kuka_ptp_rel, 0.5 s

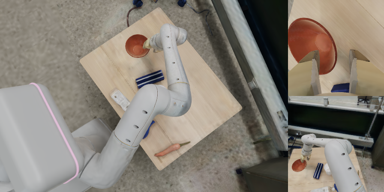R joints 26 63 41 53 -12 69 7, 602 296 74, -26 29 -92, 63 -67 -39, 53. Camera 294 -117 1394, 10 15 -98, 84 -55 0

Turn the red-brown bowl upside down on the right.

PTP_REL {A1 0.28, A2 0.62, A3 0.09, A4 0.48, A5 -0.54, A6 -0.91, A7 0.16}
GRIP(0.0)
